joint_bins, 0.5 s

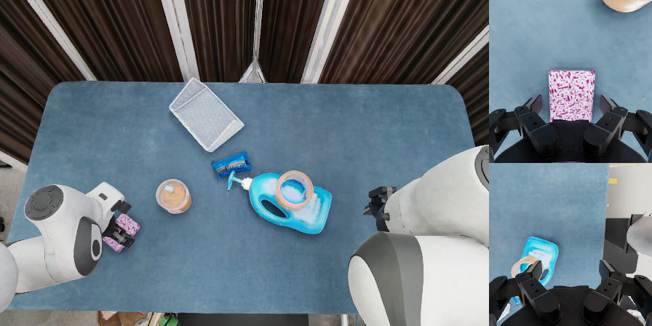R joints 1 -40 -1 -154 0 112 45, 323 -251 295, -3 1 -100, -100 0 3, 85. L joints 16 9 -1 -158 1 167 4, 371 350 28, 0 0 -100, -56 -83 0, 85. Camera 245 -24 874, 36 3 -93, 1 -100 -2

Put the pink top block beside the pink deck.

128 128 128 128 128 128 128 255 129 128 128 128 128 128 128 159
